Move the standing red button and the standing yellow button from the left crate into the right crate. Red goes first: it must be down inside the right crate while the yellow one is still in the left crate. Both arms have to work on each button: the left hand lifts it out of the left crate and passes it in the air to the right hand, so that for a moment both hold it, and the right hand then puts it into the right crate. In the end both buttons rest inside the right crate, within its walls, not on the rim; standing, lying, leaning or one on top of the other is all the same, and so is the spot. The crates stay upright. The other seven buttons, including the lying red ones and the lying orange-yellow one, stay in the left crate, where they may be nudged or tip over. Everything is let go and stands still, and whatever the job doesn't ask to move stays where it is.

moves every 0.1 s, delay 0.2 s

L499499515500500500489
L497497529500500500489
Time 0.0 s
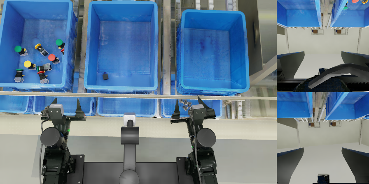C571 R549706314487515598401496488085 L431709315503516599400498504085

L495489538503500500494
L494481540506500500500
L492484540503499499500
L490491538498498498500
L487497536493497496500
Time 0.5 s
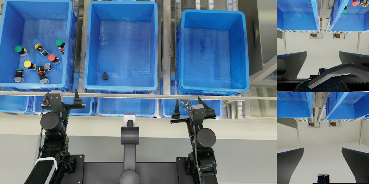C571 R549706314487515598401496488085 L429710329502522598400499502074

L485503534489496495500
L483510532486495494500
L481513529486495494500
L479515527485495494500
L478515527486495495500
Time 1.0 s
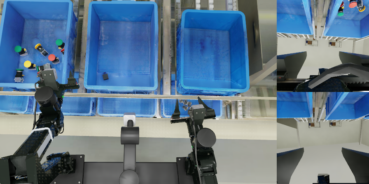C571 R549706314487515598401496488085 L422710346497535594400505495074

L478516526485495495500
L478517525485495494500
L478516524485496494500
L478517524485496494500
L478517524485495494500
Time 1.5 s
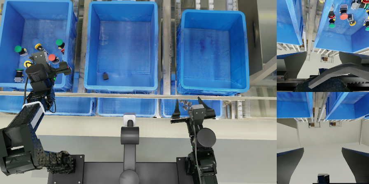C571 R549706314487515598401496488085 L411715359493555583402510485074

L478518524485495494500
L478518523485495494500
L478518522485495494500
L478519522485494494500
L478521522484494494500
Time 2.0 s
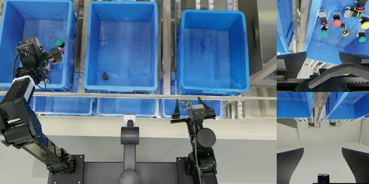C571 R549706314487515598401496488085 L400720372492571570404514475074

L479525520484494494500
L481528518484495494500
L484532516485495495500
L486535515486496495500
L489539513490497497500
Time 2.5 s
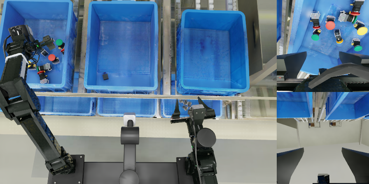C571 R549706314487515598401496488085 L389728384494585553408516464074

L492541511493498498500
L494540509496498499500
L497536507497499499500
L498527506
L498522505
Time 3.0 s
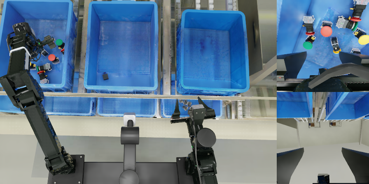C571 R549706314487515598401496488085 L385743390496590543410515459074

L499520505
L499520504
L500518502
L501515502
L501514502
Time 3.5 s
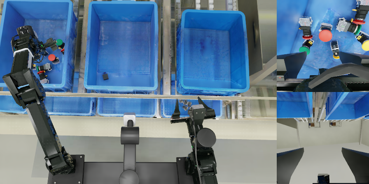C571 R549706314487515598401496488085 L385751392496590543410515459074

L501515502
L501515502
L501515502
L501512501
L501509500
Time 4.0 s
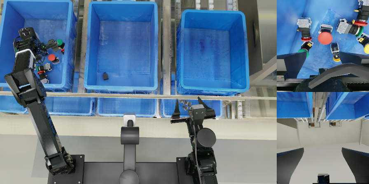C571 R549706314487515598401496488085 L384754393496590543410515459074

L501507500
L501507500
L501507500
L501507500
L501506499
L500503499
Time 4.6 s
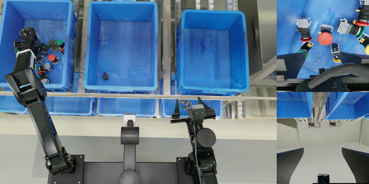C571 R549706314487515598401496488085 L385756393496590543410515459074

hold
hold
L500510500
L500517500
L500515500
L500514499
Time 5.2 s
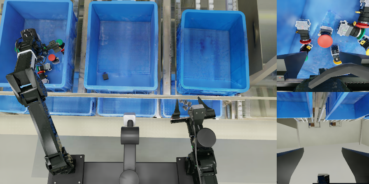C571 R549706314487515598401496488085 L385758393496591542410515458074

L500512500
L500512500
L500511499
L500509499
L500509500
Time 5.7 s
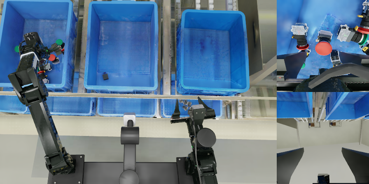C571 R549706314487515598401496488085 L385764393496591542410515458074

L500508499
L500507499
L500506500
L500504500500500500460
L500502500500500500460
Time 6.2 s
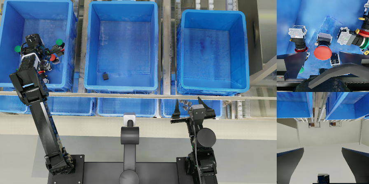C571 R549706314487515598401496488085 L385768393496591542410515458074

L500499500501500500460
L500499500501500500460
L500499500500500500464
L500499500500500500464
L500499500500500500464
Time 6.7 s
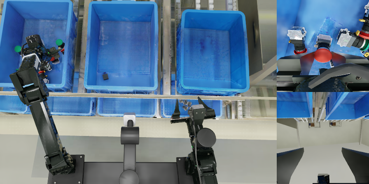C571 R549706314487515598401496488085 L385769393496591542410515458037

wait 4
R498500510 L500487498
R496500520 L500474496
R493496525 L501464494
R491492525506499500500 L502460494
R488492523506495498500 L505463491500501500490
R485493521506492497500 L507465489500502500490
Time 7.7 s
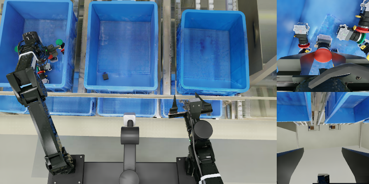C571 R547710321486519597401497487085 L385759392495590543410515458037

R482493519506488496500 L509466489502506500490
R481490519508487495500 L511465491504510500490
R481491517508486495500 L513465492506515500490
R481492515507485495500 L513465492508517501490
R481494514506485494500 L514466492509520501490
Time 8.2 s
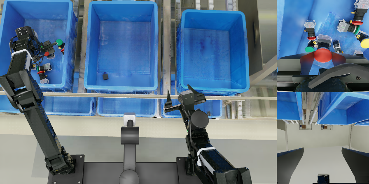C571 R540712329474518595404503473085 L389742387498589545407516466037

R480496513506485494500 L515467492510521501490
R480499513506486494500 L520470491510522501490
R480499512506486494500 L523472490510521501490
R480498511505486494500 L529477490511522501490
R479499511505485494500 L531480489511522500490
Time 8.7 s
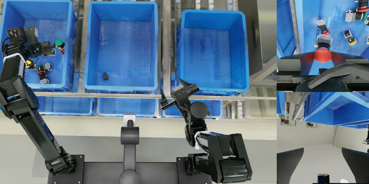C571 R532714334455517588413513453085 L395728382512583554402517495037

R479502510504486494500 L534484489511522500490
R479504509503486494500 L536485489511522500490
R479504509503486494500 L537488489511522501490
R479506508503485494500 L537490489512522501490
R479506507503485494500 L537493488512522500490
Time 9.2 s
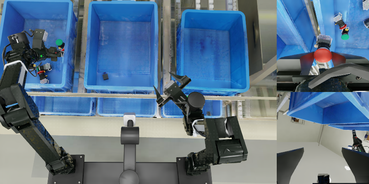C571 R524715339439517578426524437085 L409722375530575559405515528037

R479506507503485494500 L537494488511523500490
R478506507502485494500 L537495488511523500490
R478507507502485494500 L538496488512522500490
R479507507502485494500 L538497487512522500490
R479508506502486494500 L538498487512522500490
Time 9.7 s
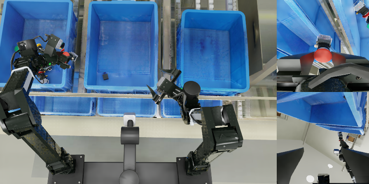C571 R515718342425521563444533424085 L424722369548567556419508558037

R479508506502486494500 L538498487511522499490
R479508506502485494500 L538498486511522499490
R480507506502485494500 L537498486511522499490
R479508504501485494500 L537498485511522499490
R478509504501485494500 L537498485511522499490
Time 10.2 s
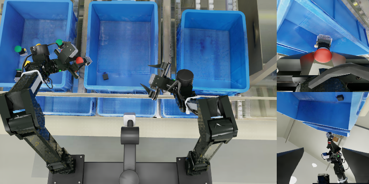C571 R506720346416526548465541416085 L440723363564560548442497581037

R478509504501485494500 L538499484511522498490
R478509505501486495500 L538500483510522498490
R478509505501488496500 L537501482509522498490
R479509504500491497500 L535501483509521498490
R482508503500494499500 L531500484508519498490
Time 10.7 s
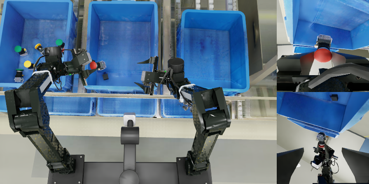C571 R497724349411533531487546412085 L456724358576555534471482594037

R487505502499497500500 L523497489506514498490
R489504503 L520496490504511498490
R490503505 L517497491503509497490
R491503505 L517497491502508497490
R492503504 L513497492502507497490
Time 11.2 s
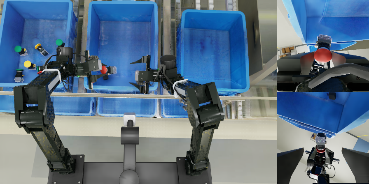C571 R490726350410535525494547412085 L466726353582553522492473596037

R493502504 L511497493501505497490
R493502503 L510497494500504497490
R494502503 L511497494500503497490
R493502504 L511497493500503497490
R493502504 L510497493500503497490
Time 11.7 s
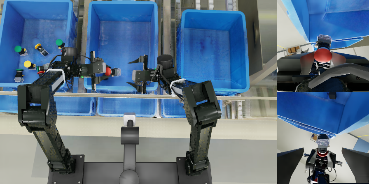C571 R488727351410535525494547412085 L471726351583553518499470595037

R495502503 L507496495499502497490
R497501502 L504496497499501497490
R498501502 L503496497499501497490
R498501502 L503496497
R498501502 L503496496499501497490
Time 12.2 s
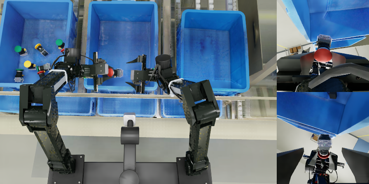C571 R486728352410535525494547412085 L473726350583553517501469595037

L503496496499501497490
L502496497
L502497498
L501498499
hold
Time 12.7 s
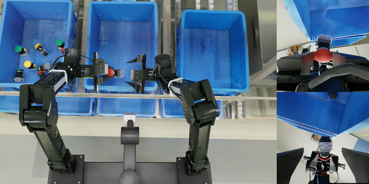C571 R486728352410535525494546412085 L474726350585551516501469595037

hold
hold
R491503501500500500491
R484505503500500500491
R486505503500500500494
R490504504
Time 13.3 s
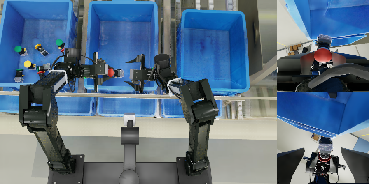C571 R484729352409535524494546412080 L474725350585550515501470595037

R491504504
R491504504
R494503502
R496502503
R495502503
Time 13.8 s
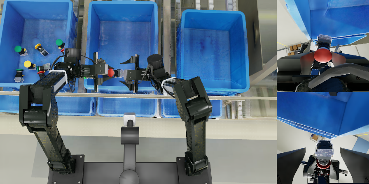C571 R478731353409534523495546411077 L474725350585550515501470595037

R494503502
R495503502
R496503502
R496502503
R497501502500500499460
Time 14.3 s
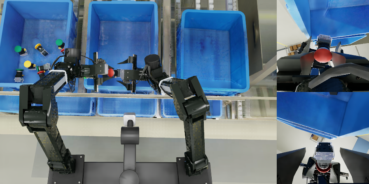C571 R476731354409535524494546411077 L474725350585550515501470595037

R500501502500500499460
R501502501500501499460
R501502501501501499460
R502501503501501499462
R502501503501501499462
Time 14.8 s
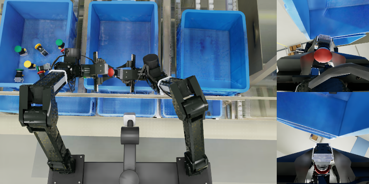C571 R475732354409535522495545411039 L474725350585550516501469595037

R502501502501501499462
R501501502
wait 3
L500501499500500500524
L500501499500500500524
L500501500500500500520
R499498497
R498498497
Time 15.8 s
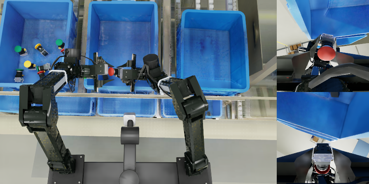C571 R475732355410536525494547412039 L474725349585550515501470595058

R498498497
R499499498
R513497497 L487496500500500501515
R528495496499501501490 L475491499500499501515
R538496499498504500490 L466492500499497501508
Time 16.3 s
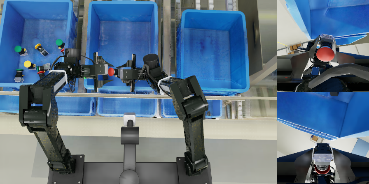C571 R475732354410536524495546411039 L474725349585550515501470595062

R538497502498507499490 L465494502499496500500
R536500503495510499490 L466499504498494500500
R536502503492513499490 L466501505496491500500
R537503506490517499490 L466504506494487500500
R537504507490519498490 L466505508494485500500
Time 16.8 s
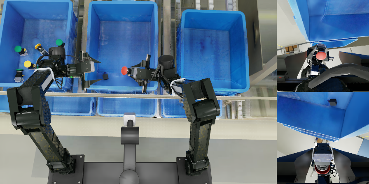C571 R492731355412537531486541410039 L458723351583551521493472596073

R538504508490520498490 L465507509493482501500
R537504508490520499490 L465507510493481502500
R538505508489520499490 L465508511493481502500
R538506508489520498490 L464509512493481501500
R538505508489520498490 L464509512492481501500
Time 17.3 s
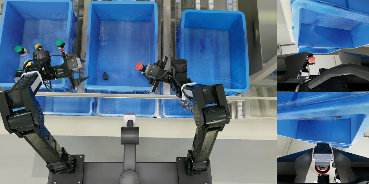C571 R509733358425545548460527412039 L443725355576554536469481593073

R538506507489520498490 L464510512492481501500
R538506507489520499490 L464511511492481501500
R538506506489520499490 L464510512493480501500
R539506507489520498490 L464509512493480502500
R539505507489520498490 L464509512493480502500
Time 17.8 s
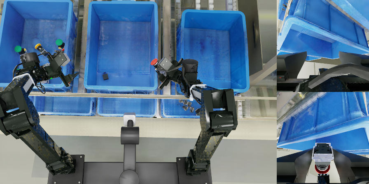C571 R526736361442556559436513425039 L427729359563560550444491582073

R539503508490520498490 L463510512493481501500
R539503508490520498490 L462509513493481501500
R539503508490520498490 L462509513493480502500
R539504507490520498490 L462508512493480502500
R539506507490520498490 L463508512494480502500
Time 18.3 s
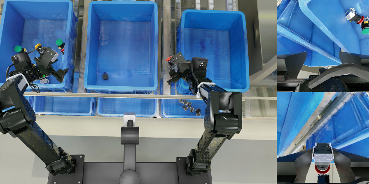C571 R544738364462568563416503446039 L412733364546567559422499563073

R539508506489520498490 L462508512494480501500
R538510506489520498490 L461509512494480501500
R538511506489520498490 L462509512493480502500
R537514506489520498490 L462509511493480502500
R536516505489520498490 L463509510493480501500
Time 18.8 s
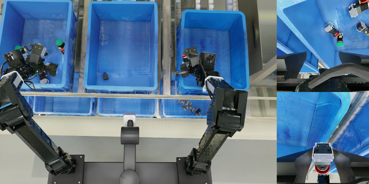C571 R561742368482579559404498474039 L396737370527573562407503537073

R535519505489519497490 L462509508493480501500
R534521505490518497490 L461509508492480501500
R531524506492515498490 L462510508492480501500
R529526505493513498490 L463511508492480501500
R526528506496508498490 L463512507492480501500
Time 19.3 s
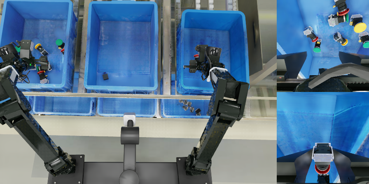C571 R576750371499588548400498502039 L380740375508580559400504508073

R524529506498505498490 L462511507492480502500
R522530507 L463512507493482502500
R519530509 L464513507493483501500
R511518507 L476510502495489501500
R508516507 L479510501496492501500
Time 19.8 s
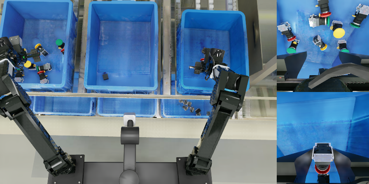C571 R586765373504591542401498513039 L365744380492586550402503480073

R508517508 L478510504497494501500
R507518506 L479510504498494502500
R507516503 L482512500498496501500
R506512505 L484510501498497502500
R505510505 L487509502
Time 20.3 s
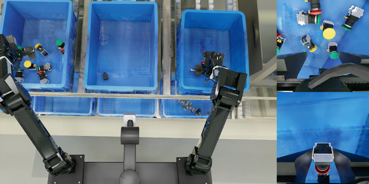C571 R589775375504591542401498513039 L357748383487588546405502469073

R505509503 L489508501
R505507503 L491508501
R505506503 L492509500
R504506503 L493510500
R503506503 L494510501
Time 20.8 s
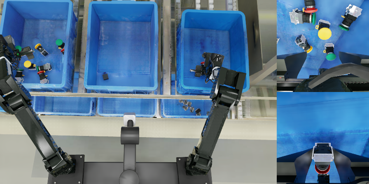C571 R591779376504591542401498513039 L353752384486588545405502468073

R503504503 L494507501
R503502502 L494504500
R503500502 L495502500
R503500502 L495501499
R502500501 L495502499
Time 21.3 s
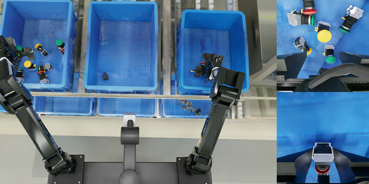C571 R591781376504590542401498513039 L353754384486589544405502468073

R502500501 L496502500
R502500500 L497502500
hold
hold
hold
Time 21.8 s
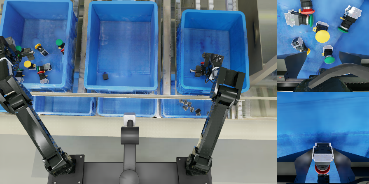C571 R591781377505590543401499513039 L352755384485589544406500467073

hold
hold
R500501500500500500528 L500512500
R500500500500500500528 L500522500
R500500500500500500524 L500522499
R500501499499500500506 L501520498
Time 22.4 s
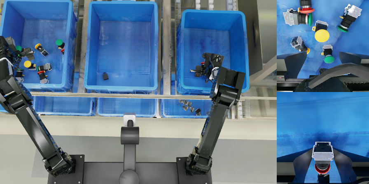C571 R591781377505590543401500513050 L351756385484588545406500467073

L500515500
L500515501
L501513499
L501510499
L500508500
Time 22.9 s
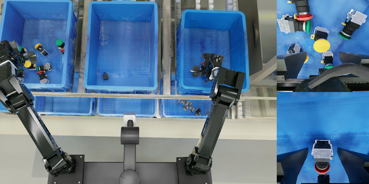C571 R592781377505590543401500513065 L351765385484588544406500467073

L501510500
L501511499
L501507499
L500506500
L500506500
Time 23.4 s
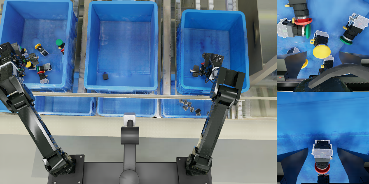C571 R592781377505590542401500513065 L351768385485588544406500467073

L501505499500500499460
L500502499500500499460
L500501500500500500460
L501501500500500500460
L502501500500500500463
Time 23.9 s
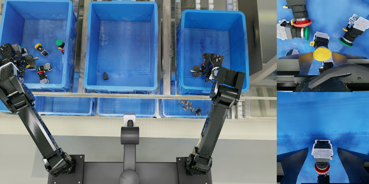C571 R592781377505590542401500513065 L351770384484588544406500467039

L501501500500500500463
L501501500500500500463
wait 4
R499487498500500500519 L502488498
R498474496500500500519 L502475496
R497465496501500500511 L505464494
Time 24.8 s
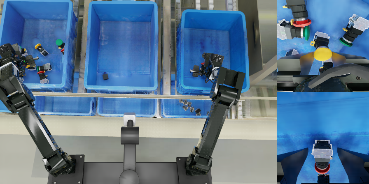C571 R591781376505591542401500513069 L351770384484588544406500467038

R495464497 L507458494
R491468494 L512461493501501500490
R488469492500499500500 L517465491
R486469493502496501500 L522469490502504499490
R485469494503494501500 L524470491503506499490
